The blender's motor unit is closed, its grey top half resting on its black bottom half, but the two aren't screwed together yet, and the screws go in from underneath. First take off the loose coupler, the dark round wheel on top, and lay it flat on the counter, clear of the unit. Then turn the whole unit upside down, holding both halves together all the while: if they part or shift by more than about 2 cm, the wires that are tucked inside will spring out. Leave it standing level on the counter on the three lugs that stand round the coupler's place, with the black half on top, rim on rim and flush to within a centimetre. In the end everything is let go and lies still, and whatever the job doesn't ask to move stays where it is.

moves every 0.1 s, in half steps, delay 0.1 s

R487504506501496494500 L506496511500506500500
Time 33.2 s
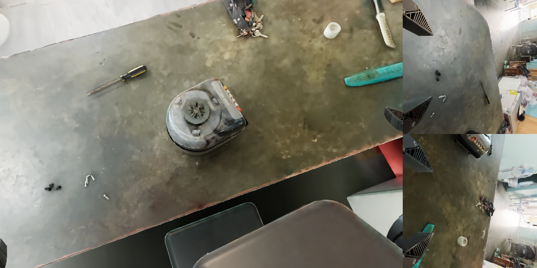C573 R597623310445558560574502567103e618634212 L392625239505559581600499495103e437633149

R474508510502492490500 L512492522500512500500
R441516522504482478500 L530482550500524498500
R419524532508476467500e540472525 L542474570498534498500
R389526543518466456491e547464535 L561464590496544499500e393450540
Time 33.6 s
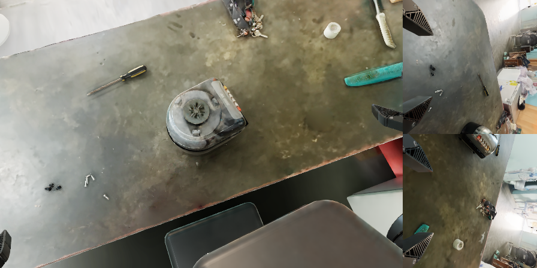C573 R588626315448563558567488573103e622631216 L398623248518559579598497480103e428630153

R376528549525460452491 L575460603494550499500e380436560
R371524550535458451488 L584462598490548500493
R378522549543458453492 L590460597487544502493
R387518543548458460491 L592462587487540504491
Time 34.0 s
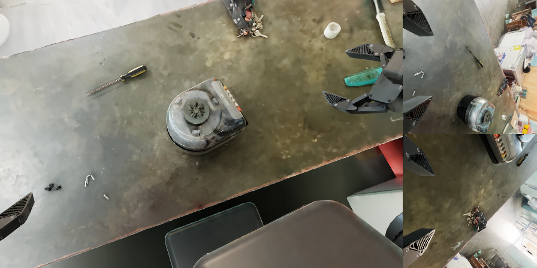C573 R564629328456564564535447577091e631622224 L416616268545563563585491449099e407618168

R398516539553458465494 L592462579487536504494
R415516534554460471491 L593464569487530506495
R424516529555460475494 L592464563489524506500
R439514526556460483491 L594464555491522506495
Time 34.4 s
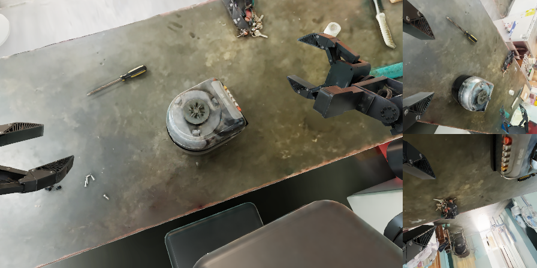C573 R545627338448542574500413550082e638614229 L437613281556570544572484433092e395604190

R446514521555458489493 L591464551491520506500
R459514515550458493491 L588468544495516507495
R464514510547456496493 L590470540497514508500
R469512501540452501491 L588476530499514504495e511446577
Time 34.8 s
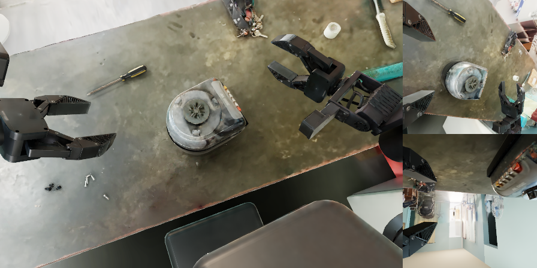C573 R534627340425515565488401508072e640607237 L456610289558575531564481426087e393590208

R475516493534450502493 L585480525504512503500
R480518484524446502491 L580490518508512501495
R480522474514444502494 L579496512510514500500
R486526465504444501491e455530581 L570500506517514497495e500496502
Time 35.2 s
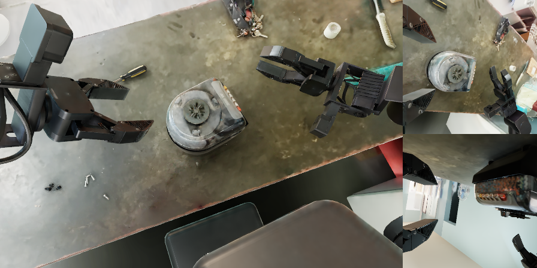C573 R528631334405502532493401486062e638602254 L472608293560574531558486420082e395586219

R484526454493440503494e434572574 L565502501521514496500e491496480
R485514461487450504493 L537510496521510498500
R485508471484462501500 L529510497519510497500
R490506478486476500500 L517510495513506498500
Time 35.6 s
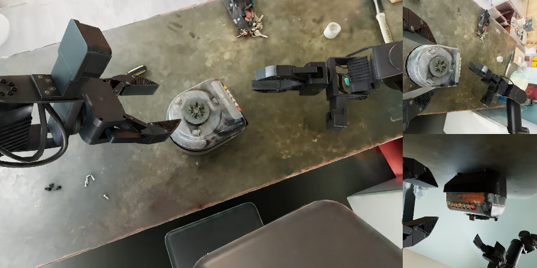C573 R526637323400504494497400494054e628609267 L482607294565566536550498414079e394587217

R490504486490486500500 L511508496509504497500
R497504493496492499500 L504504499
L500506498e495494491
Le497492493
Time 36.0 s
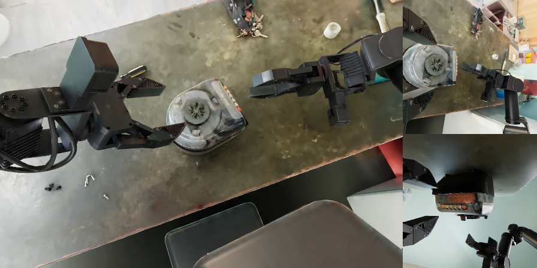C573 R525638321401503488497400498053e623611272 L484608294567564538549500413079e394589214

hold
hold
hold
L511516506
L524532514
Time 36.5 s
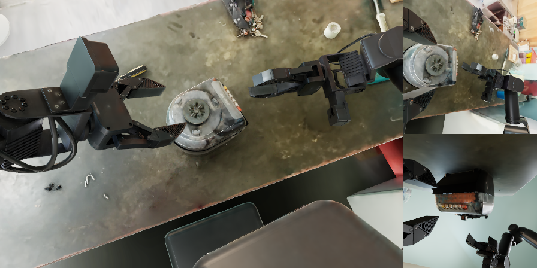C573 R525638321401503487497400498053e623611272 L484609295566564538549501413079e394589215

L539552519
L547564523498500500500
L546564518
L538556515
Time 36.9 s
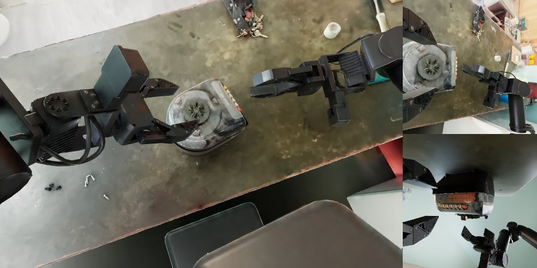C573 R525638321401503487497400498053e623611272 L491620300566565539550501413079e396594219

L525544508
L517536505
L510520502498498498470e508522503
L504508499498498498470e506516501
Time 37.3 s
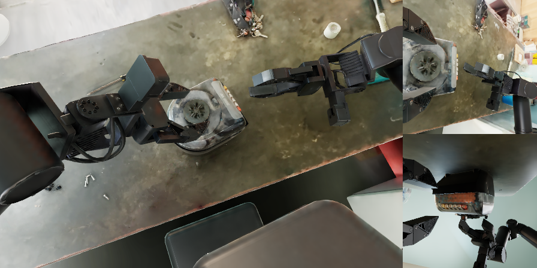C573 R525638321401503487497400498053e623611272 L495626301566565539550500414072e399598221

L504502499500500500477
L502502498500502500491
L502500498500502500492
L502502500500500500491
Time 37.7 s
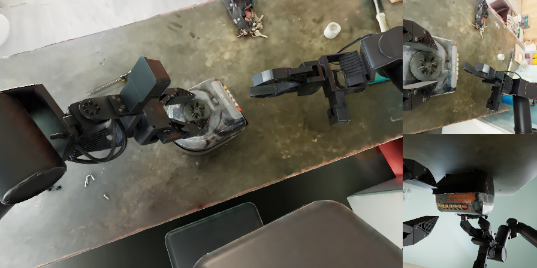C573 R525638321401503487497400498053e623611272 L495626301566564538550500413058e399600222

L500490500
L502476498
L499454504
L499440506
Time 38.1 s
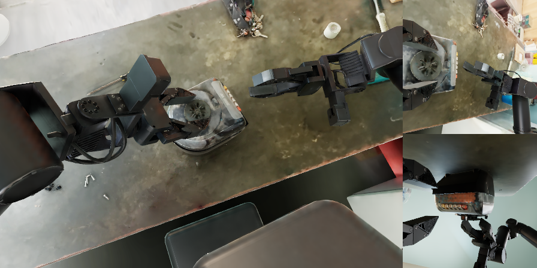C573 R525638321401503487497400498053e623611272 L495623300566565537550499413057e399598223

L499458508
L501480508
L499496504
hold
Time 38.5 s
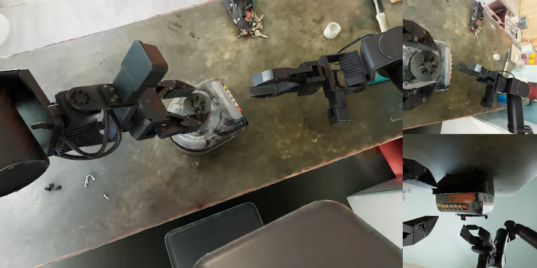C573 R525638321401503487497400498053e623611272 L495618301566564538550500413057e399595223

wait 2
L459496511500502500490
L417496520500506500490
L376500533500504502490
L362502534500504502490
L356508535500502502490e484494452
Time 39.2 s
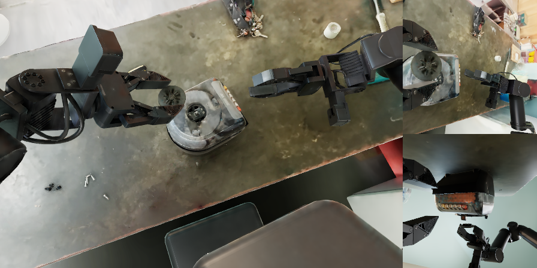C573 R525638321401503487497400498053e623611272 L475616306569564534544501410057e395593216

L358514534498504500490e491504470
L392564526
L419612520498500500490
L457640503494502499490
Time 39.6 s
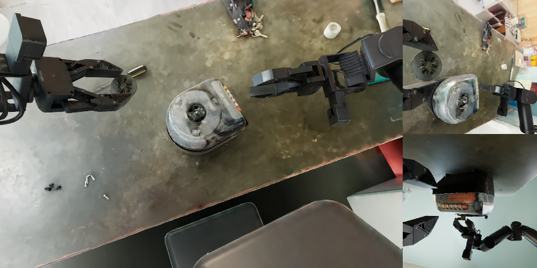C573 R525638321401503487497400498053e623611272 L452626313570564533541503409057e394595209

L478642496494500499490
L493624493e516556491
L501608492e519556495
L507578493
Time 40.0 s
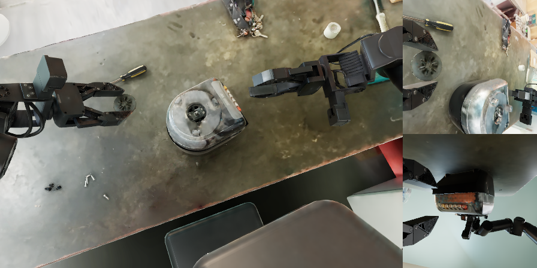C573 R525638321401503487497400498053e623611272 L449650313570564532540502409057e396603207

L505560495
L502530498498500500516
L503514496498500500516
L500502498500500500512
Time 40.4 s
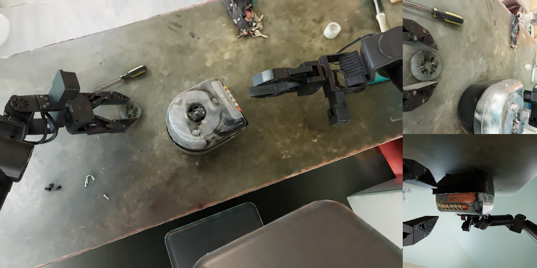C573 R525638321401503487497400498053e623611272 L449657313570564531541500409067e397608207

L500502498500500500505
hold
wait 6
L500486500
L500472500
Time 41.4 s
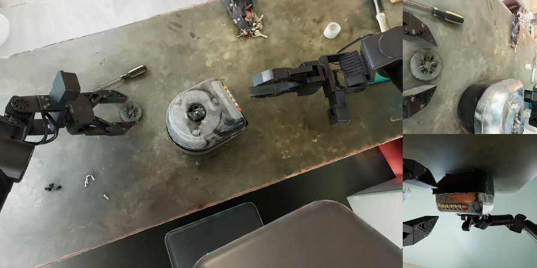C573 R525638321401503487497400498053e623611272 L450657312570564531541500409072e397607207

L500448502
L498432502
L505448495517504505500
L515472484535510508500
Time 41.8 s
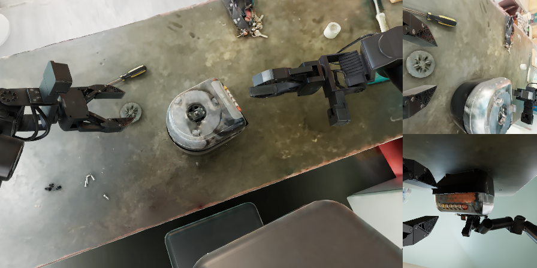C573 R525638321401503487497400498053e623611272 L450645313569563534540506408072e395604203

L528492458556516516500
L534494445573520521500
L535502437566522520500e494482410
L529512442556518516500e499488435
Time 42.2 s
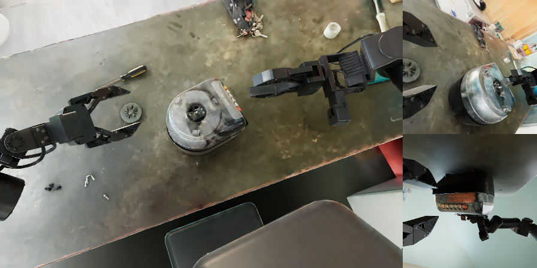C573 R525638321401503487497400498053e623611272 L457641305568550554523555420072e393600189

L524512457547514512500
L518516465537512511500
L514508476535510508500
L512510480533508506500
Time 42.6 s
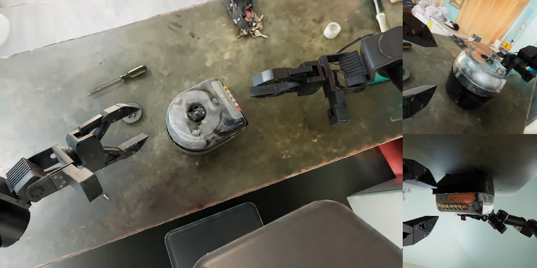C573 R525638321401503487497400498053e623611272 L462641299570536562511581442072e393599182

L514508478537512507495
L517508475543514508495
L519504473552518507500
L524500468557522508500
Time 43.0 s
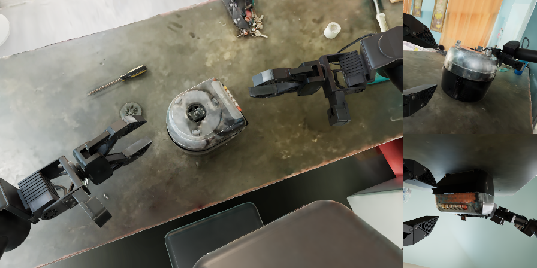C573 R525638321401503487497400498053e623611272 L466641293576518563500596473068e394601181

L518500477546516506500e514540499
L515498484530510503500e514534499
L507500495514504500500
hold
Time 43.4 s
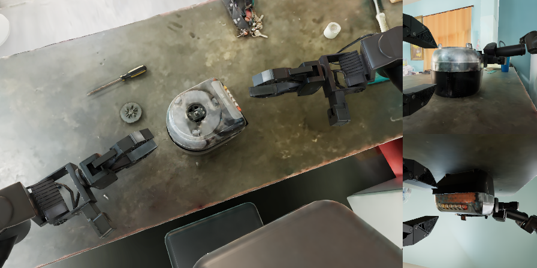C573 R525638321401503487497400498053e623611272 L469640289581506559495600497068e396607181

hold
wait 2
R489506496 L505502505
R477514490500496502500 L513504508
R463526481497492504495 L520508512
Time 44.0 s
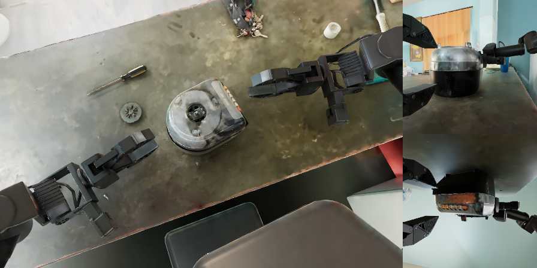C573 R523640320401503486497400498053e621613273 L470641290581506559495600497068e397609182

R455530480497492504495 L528512515
R457526480497492504495 L526510515
R464522485498494502500 L522508512500500498500
R475510492e492500509 L514504511
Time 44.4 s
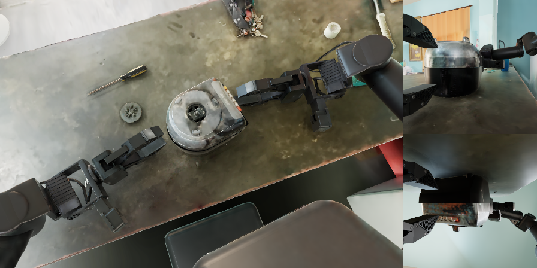C573 R515645316402501481499400500048e617617275 L474643293581505559495600497068e398613183

R485504493e503492505 L513502508
R492500490 L509498506
R492498488500498502500 L512496502502502498500
R492498488 L512494500
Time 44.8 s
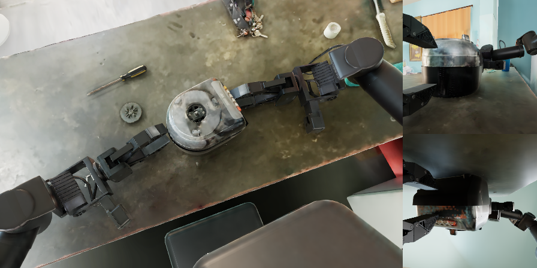C573 R513646315402501481499400500048e616617275 L476643294581505559496600498068e399615184

R491496484500496502500 L508496499
R491494484500494502494 L507496497500500498491
R491492482500494502493 L507494497500502498491
R491492482499494504489 L507492497500502498487
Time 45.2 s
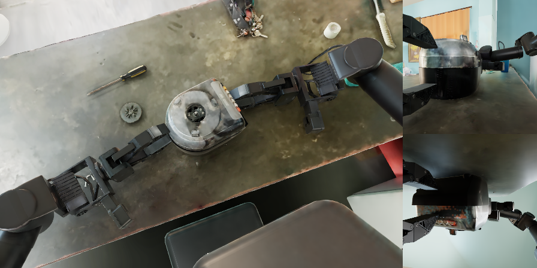C573 R512645315402501480499400499047e616616275 L477643294581505559496600498064e400615185

R491490482499496504489 L507490497500502498490
R491490484497496504490e504492503 L507490497501502496491
R500500500500500500494 L500500500500500500494
R500500500
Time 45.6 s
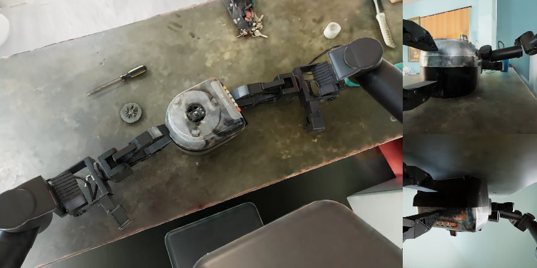C573 R513646315402501481499400499040e616616276 L476643294581505558496600498057e399615185

hold
hold
L502498500500500500507
hold
R498494498498500500511 L502500502500500500514
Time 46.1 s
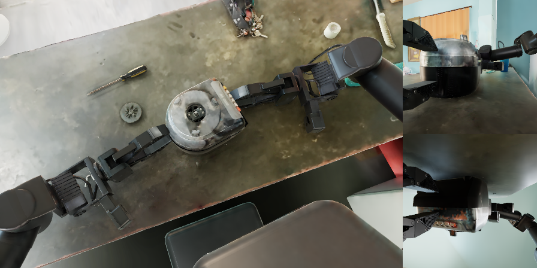C573 R513646315402501480499400499038e616615276 L476643294581505558496600498056e399615185

R498492498498502498511 L499500504500498500510
R498494498500500498508 L501500504500498500507
R499498496 L506500501
R497498495 L506498499
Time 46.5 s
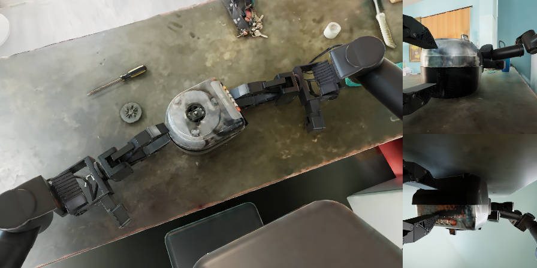C573 R513645315402502481498400500048e617615276 L476643294580505559495600498066e400615185

R495498493 L508496499
R495496491500498502500 L509498497500502498500
R492496488 L509496497
R492494486499496504495 L509494495500502498493
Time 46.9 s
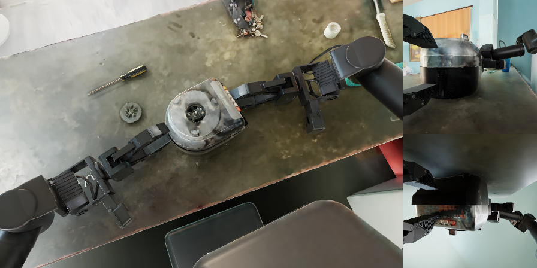C573 R512645315402502481498400499049e617615275 L477643295580505559496600498067e400615185

R492492486499496504495 L509492495500502498493
R492492486498496502492 L509492495500502498489
R492492486498496502492 L509492495500502498490
R492492486499496504492 L509494495500502498491
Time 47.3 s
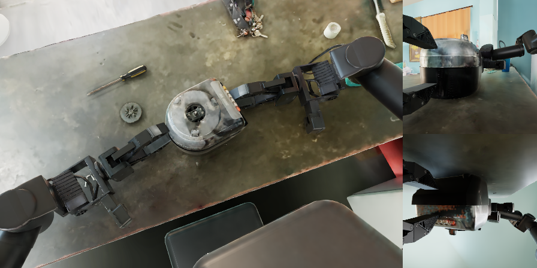C573 R512645315402503481497400499048e617615276 L476643294581505559495600498063e400615184

R492492486 L509492494500502498493
R492492486 L509492494500502498494
R492492486 L509494494500502498494
R492492488498496502504 L509494495501502496505
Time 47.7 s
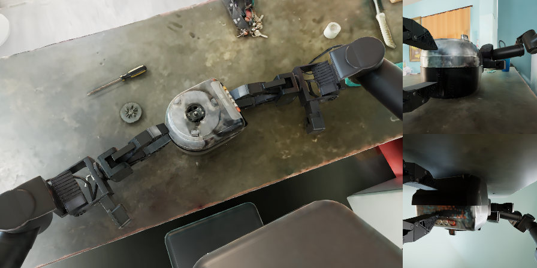C573 R513645315402502481498400499047e617615276 L476643294580505559495600498061e399614184

R492490488 L509494495
R492492488 L509494495
R492492488 L511494496
R492492488 L511494496
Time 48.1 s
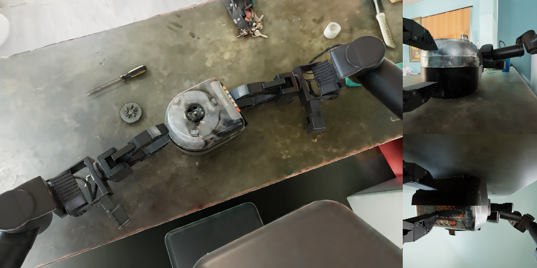C573 R512645315402503480497400499047e617614276 L476643294580505559495600498060e399614184

R492492488 L511494496
R492492488 L511494496
R492492488 L511494496
R492492488 L511494496
R487466481499496506490 L515468495503504496504
R480442474499494508490 L519442493503506494500
R481420470496492509490 L521422496503508492490
R481414468494490509490 L525414496502510490504
R482416464487490506490 L527418495494512487490
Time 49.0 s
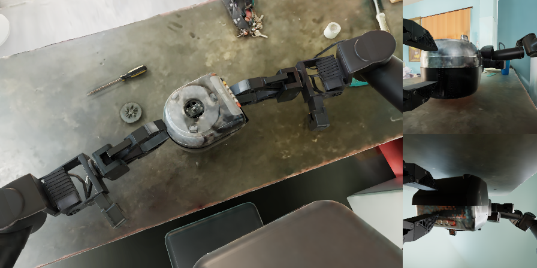C573 R512637315402503481497400500043e620611276 L475634294581505558497600496059e398611185

R483422460480488500492 L527424497486514485493
R481426456471488493494 L524430500477512482493
R479428458463490489495 L521434508469510478494
R480432454458490486495 L520440503463512477490
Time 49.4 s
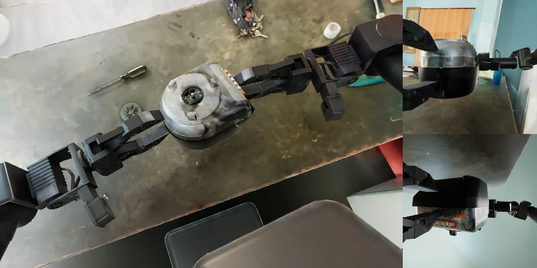C573 R514626315402508480488403520040e623604277 L476623295585506552507597477058e396609188

R479432448454488486495 L518442499459514477490
R478430441448488485504 L520444491454514476490
R479434433444488484500 L519448483450514475490e496490501
R480440419440490483500 L522454465444514474490e492480486
